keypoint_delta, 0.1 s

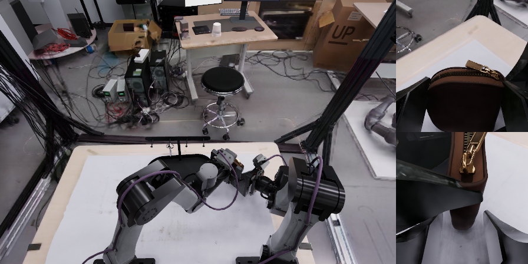R 153 774 402, -76 20 61, 64 28 71, 49. L 135 717 442, 67 9 74, 74 -2 -67, 78. Camera 809, -1 76 65, 100 1 0

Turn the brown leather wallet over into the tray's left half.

R497504500504501506499501497 L501498499471504525531502473
